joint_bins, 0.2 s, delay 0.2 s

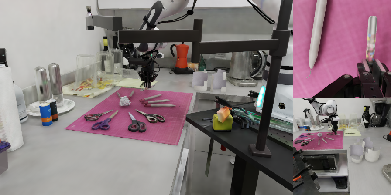R joints 34 51 -15 -96 20 143 70, 626 227 46, 0 0 -100, 89 46 0, 10. Camera -506 759 413, 86 -40 -33, -42 -91 0

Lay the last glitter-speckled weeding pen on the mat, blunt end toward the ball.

129 133 130 130 129 131 127 0
